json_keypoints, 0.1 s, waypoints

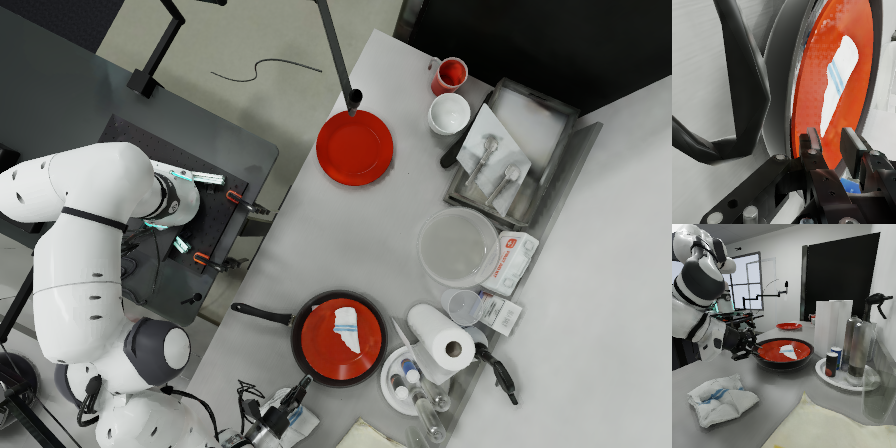R 575 -310 96, 26 78 -57, 16 54 82, 23. Camera 454 127 1080, -2 3 -100, 89 46 0
{"arm": {"points": [544.5, -404.5, 164.2, 571.7, -322.2, 78.4, 578.7, -298.7, 114.0]}}

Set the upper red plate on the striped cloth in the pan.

{"arm": {"points": [538.2, -408.4, 260.4, 552.7, -363.0, 140.7, 573.3, -297.7, 204.7]}}
